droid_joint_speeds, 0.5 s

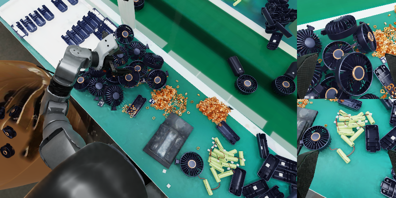R joints 26 -39 -67 -44 31 68 68, 166 -272 167, 72 36 -60, 40 -92 -7, 82. L joints -14 56 34 -20 -19 75 -58, 295 276 165, 73 -33 -60, -37 -93 6, 82. Camera 117 -10 708, 23 23 -95, 70 -72 0

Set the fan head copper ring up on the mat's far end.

[-0.01, -0.04, 0.30, -0.01, -0.09, -0.20, -0.02, 0.00, 0.00, 0.00, 0.00, 0.00, 0.00, 0.00, 0.00, 0.00]
